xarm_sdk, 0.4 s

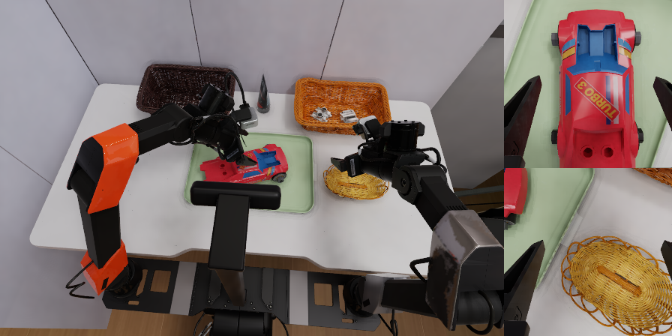R 310 -257 158, 64 30 -71, 43 -90 0, 93. L 324 3 136, 23 -62 -75, -94 -35 0, 93. Camera -109 -34 799, 49 3 -87, 8 -100 1
right.set_servo_cartesian([309.8, -257.0, 158.3, -179.9, -44.9, 25.3])
right.set_gripper_position(846)
left.set_servo_cartesian([323.9, 3.3, 135.6, 179.8, -41.6, -69.6])
left.set_gripper_position(842)

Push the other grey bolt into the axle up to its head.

finish()
